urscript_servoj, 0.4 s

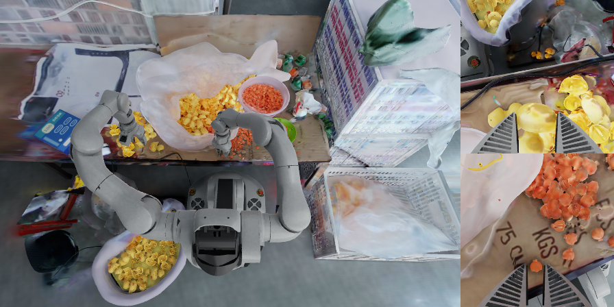R joints 22 5 -147 -68 -143 -15 -48, 504 18 6, -2 2 -100, -43 -90 -1, 22. L joints -39 52 146 -75 70 -67 0, 517 475 120, 8 12 -99, 18 98 13, 54. Camera -143 -42 1268, 46 1 -89, 2 -100 0
servoj([0.3809, 0.0868, -2.5662, -1.1867, -2.5003, -0.2688, -0.8301]) # right
rq_move(209) # right
servoj([-0.6819, 0.9071, 2.5404, -1.3075, 1.2195, -1.1610, 0.0007]) # left
rq_move(141) # left

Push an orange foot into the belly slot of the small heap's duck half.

servoj([0.3738, 0.0907, -2.5677, -1.1808, -2.5003, -0.2696, -0.8303]) # right
rq_move(210) # right
servoj([-0.7157, 0.8671, 2.6188, -1.3093, 1.1883, -1.1296, 0.0301]) # left
rq_move(165) # left
